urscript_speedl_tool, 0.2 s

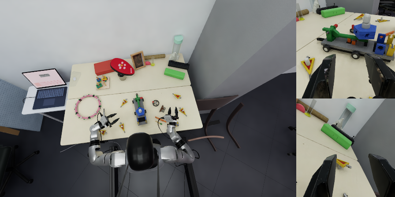R 173 867 269, 11 -6 99, 79 -60 -12, 43. L -248 873 210, 81 14 56, 57 0 -82, 37. Camera 994, -2 93 38, 100 2 0

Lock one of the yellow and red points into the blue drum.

speedl(in_tool([-0.054, 0.012, 0.014, -0.28, -0.55, 0.34]), a=5) # right
rq_move(122) # right
speedl(in_tool([0.000, 0.000, 0.000, 0.00, 0.00, 0.00]), a=5) # left
rq_move(137) # left
